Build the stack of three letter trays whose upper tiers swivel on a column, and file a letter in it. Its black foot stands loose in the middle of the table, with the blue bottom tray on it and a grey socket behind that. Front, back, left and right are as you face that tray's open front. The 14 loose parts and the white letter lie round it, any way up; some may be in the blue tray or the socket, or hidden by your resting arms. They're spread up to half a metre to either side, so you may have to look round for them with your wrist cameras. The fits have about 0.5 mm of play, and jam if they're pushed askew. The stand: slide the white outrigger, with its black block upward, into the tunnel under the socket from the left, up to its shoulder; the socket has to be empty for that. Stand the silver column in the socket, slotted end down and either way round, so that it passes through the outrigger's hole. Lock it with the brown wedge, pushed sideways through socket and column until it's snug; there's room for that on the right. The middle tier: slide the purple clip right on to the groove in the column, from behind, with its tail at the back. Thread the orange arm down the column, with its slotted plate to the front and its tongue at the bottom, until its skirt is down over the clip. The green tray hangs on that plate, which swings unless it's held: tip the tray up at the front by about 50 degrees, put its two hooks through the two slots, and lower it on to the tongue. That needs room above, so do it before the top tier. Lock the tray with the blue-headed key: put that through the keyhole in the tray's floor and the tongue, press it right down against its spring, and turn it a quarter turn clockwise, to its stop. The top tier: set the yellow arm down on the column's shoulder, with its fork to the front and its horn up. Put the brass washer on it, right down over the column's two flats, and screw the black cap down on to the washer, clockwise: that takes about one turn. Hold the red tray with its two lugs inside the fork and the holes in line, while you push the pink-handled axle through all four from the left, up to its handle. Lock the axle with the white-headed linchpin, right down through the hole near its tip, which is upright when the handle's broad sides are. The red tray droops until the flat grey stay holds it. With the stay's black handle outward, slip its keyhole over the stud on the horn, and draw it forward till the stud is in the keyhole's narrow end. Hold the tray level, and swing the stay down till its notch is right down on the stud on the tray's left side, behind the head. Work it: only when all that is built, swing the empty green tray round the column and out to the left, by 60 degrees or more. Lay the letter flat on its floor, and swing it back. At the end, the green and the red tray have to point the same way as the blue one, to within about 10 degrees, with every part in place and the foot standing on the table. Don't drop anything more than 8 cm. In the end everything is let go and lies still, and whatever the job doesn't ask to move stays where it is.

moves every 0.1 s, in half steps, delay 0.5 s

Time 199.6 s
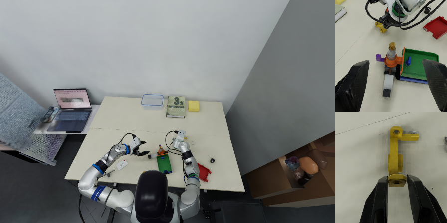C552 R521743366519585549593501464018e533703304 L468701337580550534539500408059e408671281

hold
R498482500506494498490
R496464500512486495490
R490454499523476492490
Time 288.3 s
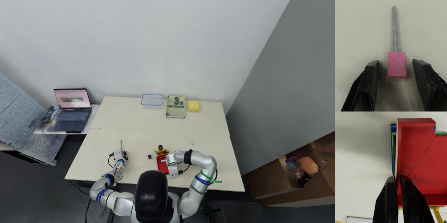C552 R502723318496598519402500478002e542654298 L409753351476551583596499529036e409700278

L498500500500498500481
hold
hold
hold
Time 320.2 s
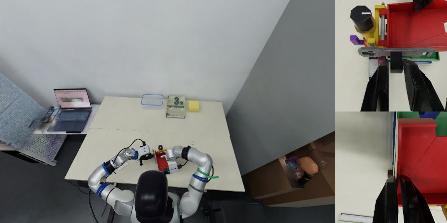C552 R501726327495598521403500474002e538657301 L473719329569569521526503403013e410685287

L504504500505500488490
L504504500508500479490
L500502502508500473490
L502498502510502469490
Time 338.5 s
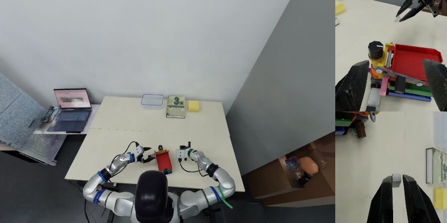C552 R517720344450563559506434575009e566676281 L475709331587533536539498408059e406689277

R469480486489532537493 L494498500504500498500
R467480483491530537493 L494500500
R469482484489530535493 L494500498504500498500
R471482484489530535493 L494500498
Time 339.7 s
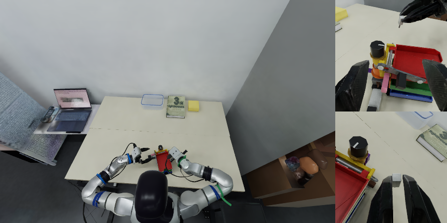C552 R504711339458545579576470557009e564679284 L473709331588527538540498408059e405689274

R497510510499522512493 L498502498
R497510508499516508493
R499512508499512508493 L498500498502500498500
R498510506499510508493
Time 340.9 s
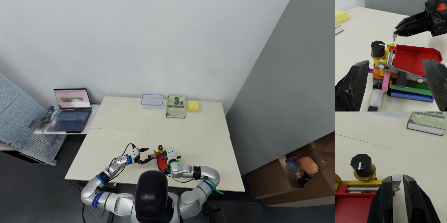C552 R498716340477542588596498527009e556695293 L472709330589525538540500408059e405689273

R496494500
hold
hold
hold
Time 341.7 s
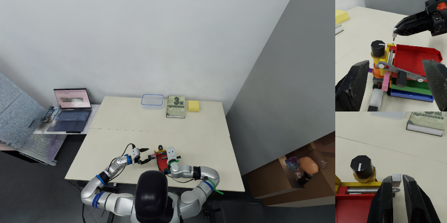C552 R498716340477542588597499526009e555696293 L472709330589525538540500408059e405689273

R500508502
hold
hold
hold
hold
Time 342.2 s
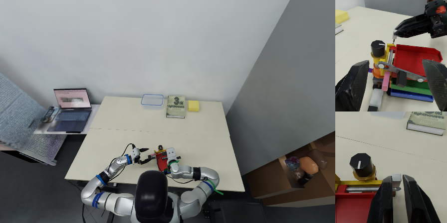C552 R498717340477541588597499526009e555697293 L472709330589525538540500408059e405689273

hold
hold
hold
hold
R500504500
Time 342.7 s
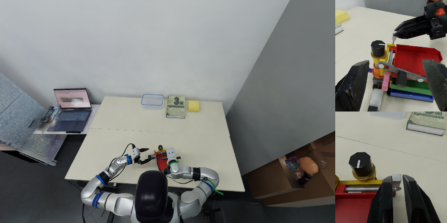C552 R498717340477540588597499526009e555698293 L472709330589525538540500408059e405689273

R500508502
R500510502
R500514502500498500493
R500510500
R500506500
hold
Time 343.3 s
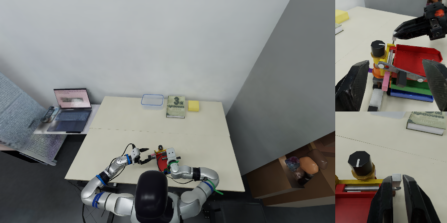C552 R498718341477541588597498526009e555698293 L472709330589525538540500408059e405689273

hold
R500506500496498498493
R500512502
R500518502494498498493
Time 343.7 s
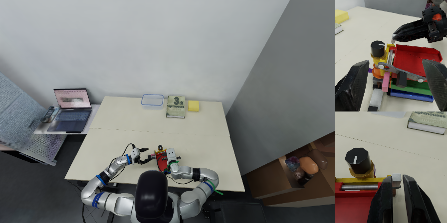C552 R498720341476540588596498527009e555699292 L472709330589525538540500408059e405689273

R500514500
R498510498
R496508496
R498508496
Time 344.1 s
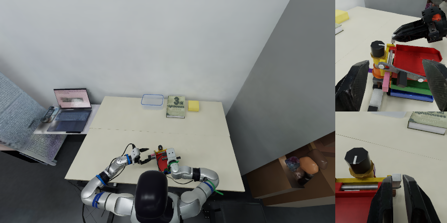C552 R498720341476540588596498527009e555699292 L472709330589525538540500408059e405689273

R496508496
R496508496
R496508496
R498506496
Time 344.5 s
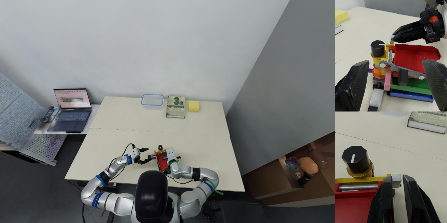C552 R498721342476541588596498527009e555699292 L472709330589525538540500408059e405689273

hold
hold
R502498500500500500514
R502500500500500500513
R502498500500500500510
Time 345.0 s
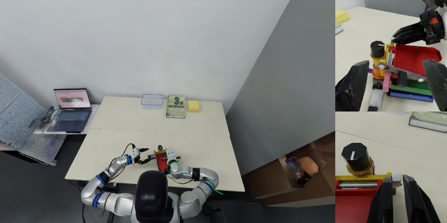C552 R497722341475542587596498528009e555699292 L472709330589525538540500408059e405689273

R502496502
hold
R500496502
hold
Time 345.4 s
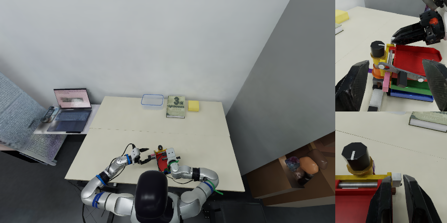C552 R497722341475542587596498528015e555699292 L472709330589525538540500408059e405689273

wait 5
R503492484
R508484469
R523458466495494508500
R532438470491486515500
R538430481484480525500
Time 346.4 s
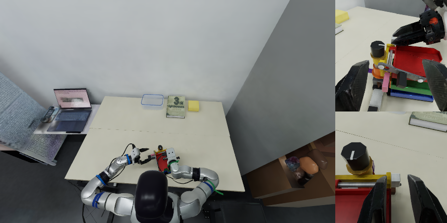C552 R498722341475542587596498528020e556698292 L472709330589525538540500408059e405689273

R527432486481474533500
R520466498477474534480
R516494507475476534480
R511528517473480534492
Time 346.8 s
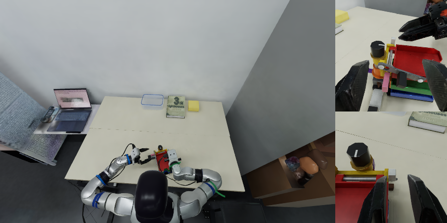C552 R501717338474543587595499530020e559694289 L472709330589525538540500408059e405689273

R514544521472482530500
R508564525470484528500
R508580527468486524500
R508564521477494516500
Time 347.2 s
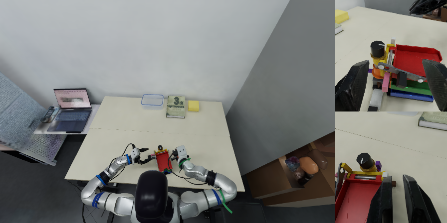C552 R507708335454546576589517543005e567679277 L472709330589525538540500408059e405689273

R511566519481496511500e489552519
R507572519483496509500e485560519
R502576524483494511500
R510546523492498505500
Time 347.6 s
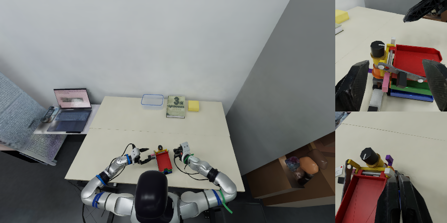C552 R506715338436547561577541549000e567681277 L472709330589525538540500408059e405689273

R509544517492498503500
R505544512492498503500
R501548512490498505500
R505542510492500503500e481534509
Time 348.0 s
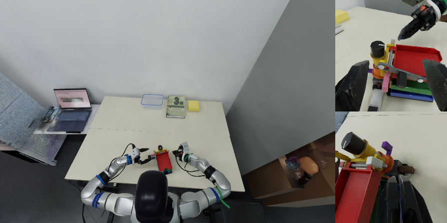C552 R505727340428548551569555546000e565691282 L472709330589525538540500408059e405689273

R505532508494500502500e484530505
R505522510496500502500
R509516511
R505520508496500502500
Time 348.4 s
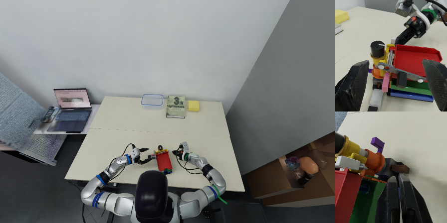C552 R505734343425547547566560545000e562696285 L472709330589525538540500408059e405689273

R504518506
R502520506496498504500
R502518504
R504514504
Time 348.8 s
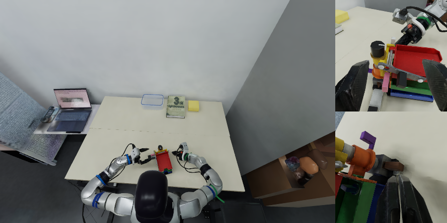C552 R505740344424547544564563543000e559701286 L472709330589525538540500408059e405689273

R504508500
R504504500
hold
hold
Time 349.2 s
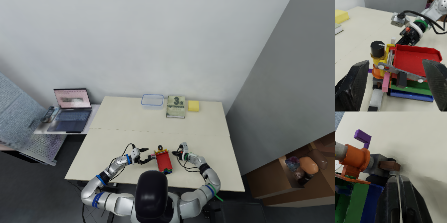C552 R504742345422546543562566543000e557702287 L472709330589525538540500408059e405689273

R491510507
R481516515
R477518516
R483514515
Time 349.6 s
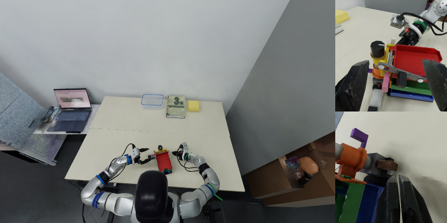C552 R505744345422546542562566542000e556703288 L472709330589525538540500408059e405689273

R487510509
R487508507
R489506507
R488504503
R486502501
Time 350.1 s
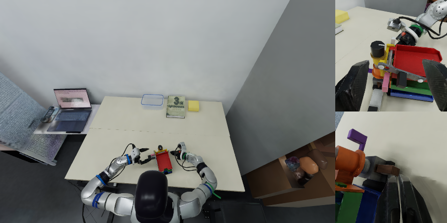C552 R501746347422546542562566542000e554704290 L472709330589525538540500408059e405689273

R486500499
R488500497
R492500497
R494500498
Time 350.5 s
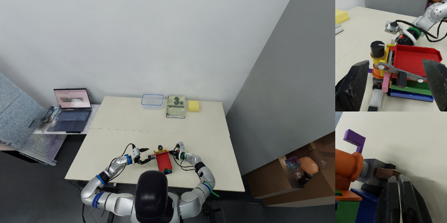C552 R499747348422546542562566542000e552705291 L472709330589525538540500408059e405689273

R494500498
R494500496
R494500496
R494500496
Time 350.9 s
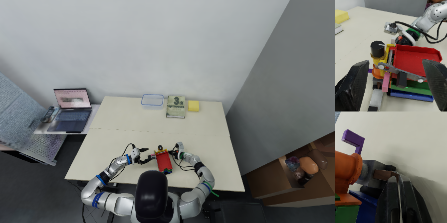C552 R498747348423547543563565542000e551706291 L472709330589525538540500408059e405689273

R496500498
R496500498
hold
hold
hold
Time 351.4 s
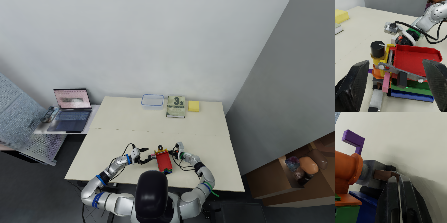C552 R498747348423547543563565542000e551706291 L472709330589525538540500408059e405689273

R514496495 L498504494498500504500
R531490492 L495508490495500508500
R548480478512502499500 L493510485495500510500
R559472468522506498500 L493512485495500512500
R549462464536508497500 L495510486495500510500
R535458465546510497500 L495510484493500510500
R527460466550510498500 L493510483493500510500
R526460468554510496500 L493510483493500512500
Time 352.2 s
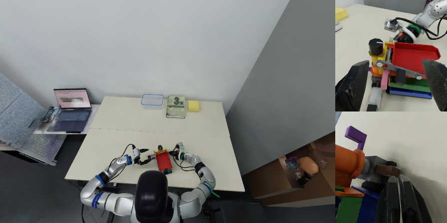C552 R500747346422547541562565543000e553705289 L471710329588528538539500408059e405688273

R524462470555510494500 L493510485495500512500
R526468468555510494500 L493512485493500510500
R523472466553510492500 L493512485493498510500
R521476461553508492500 L493512485493498510500
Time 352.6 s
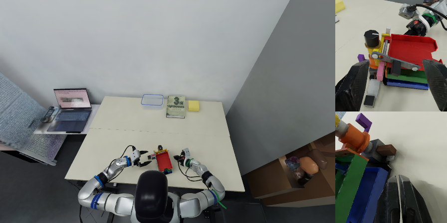C552 R508744337425540552565557550000e562704277 L470712326586535536539500408059e404685271

R512478453551504490500 L495510488495498508500
R510484447549502490500e486524443 L495508490496500506500
R509492463533502490500e489516459 L496504494
R502496468529500490500 L498502496498500504500
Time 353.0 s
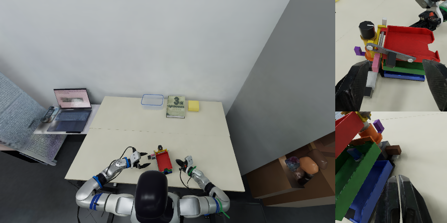C552 R512741330429525565569540560000e565705266 L469714324584541535538500408059e404681270

R496502468525498490500 L498502496
R495508462521498492500 L496504496
R497508466517498491500 L496504498498498502500
R500506476511498493500
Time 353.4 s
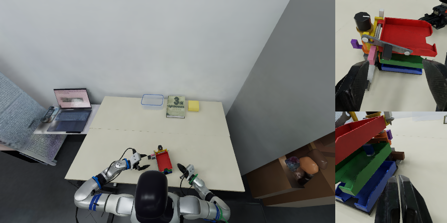C552 R513738323431511572572523566000e564707258 L468716322582546534539500408059e404678269

R498508478508500495500
R498510480506500496500 L498502498498498502500
R496512478506500496500 L496504498
R498512478506500494500 L498504496496498502500
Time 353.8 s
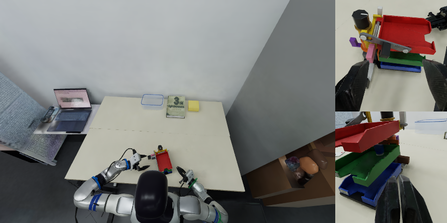C552 R512737317430501572572508569000e561711253 L468716321581547534538500408059e404677269

R496512476506498494500 L498502498
R498510480504500496500
R501508486
R503508490
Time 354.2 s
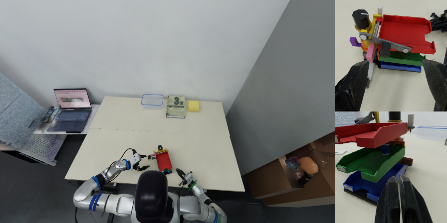C552 R511738314430498571571502570000e559712251 L468716321581548534539501408059e404676269

R505508490
R505508490
R505508490
R503508492
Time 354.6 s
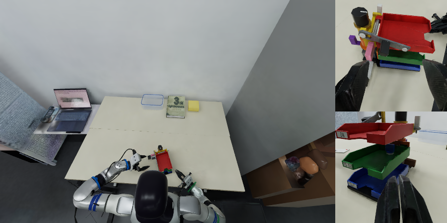C552 R509738312429495570570497571000e558714250 L467716320580549534539500408059e405676269

R500506496
R500504496
hold
hold
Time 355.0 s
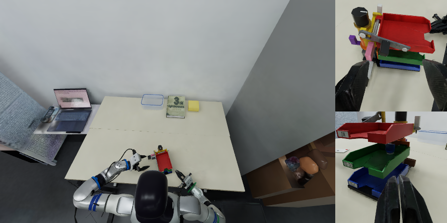C552 R510738312429495571571497571000e558714250 L467716320580549534539499408059e405676269

hold
hold
R487498513
R472498526
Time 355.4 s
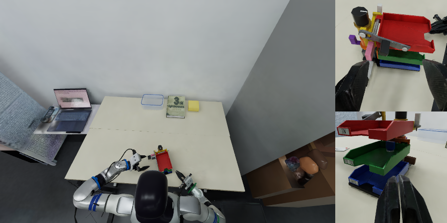C552 R510739311430496571571497570000e558714250 L467716320580549534539499408059e405676269

R464498527
R465498517
R456506497500494500500
R445510482500488498500
R434508475500486498500
R432506475500486496500
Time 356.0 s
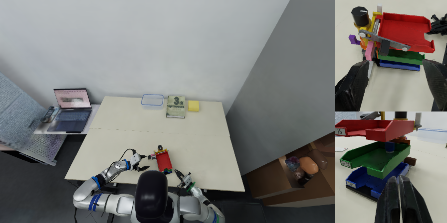C552 R508739314430496571571497570000e557715251 L467716320580549534539499408059e405676269

R427500480500484498500
R427498484500484498500
R449498490500490498500
R452496492500492500500
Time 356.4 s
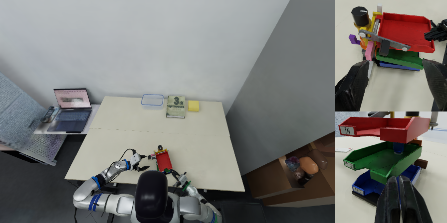C552 R501740314428497569569497572000e555717252 L467716320580549534539499408059e405676269

R454494497500492500500
R456492499500490500500
R462492499500492500500
R468490500500494500500
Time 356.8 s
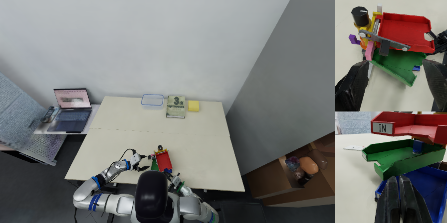C552 R490741310422499563563496578000e552720253 L467716320580549534539499408059e405676269

R468488502500494502500
R478490500
R480488500
R480488500500496502500
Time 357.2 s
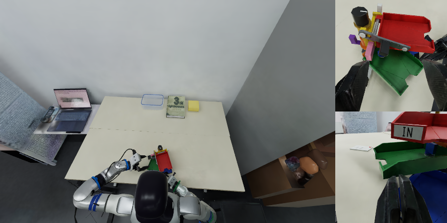C552 R483741310419500559559495581000e550722254 L467716320580549534539499408059e405676269

R476486502
R476486502502494502500
R480488500
R486490499e490506497
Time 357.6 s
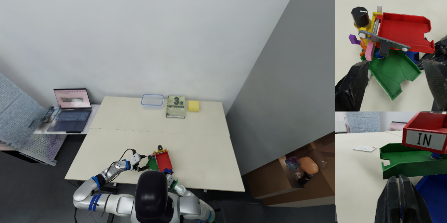C552 R479741310418501557557495582000e549723256 L467716320580549534539499408059e405676269

R490492499
R492492501
R494492502
R494492500
